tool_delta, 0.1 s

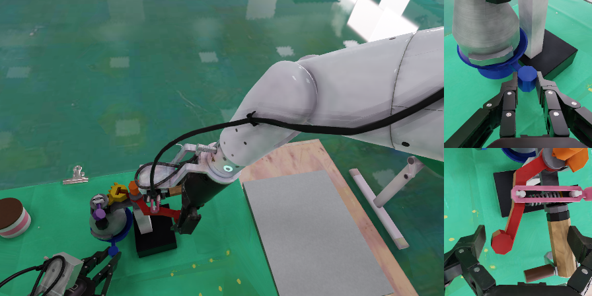R -65 556 304, -39 91 16, -10 -21 97, 96. L -206 657 227, 31 50 81, 92 3 -38, 23. Camera 763, 6 75 65, 100 -7 0

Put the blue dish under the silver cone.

R500500500500500500499 L498501499500499499486
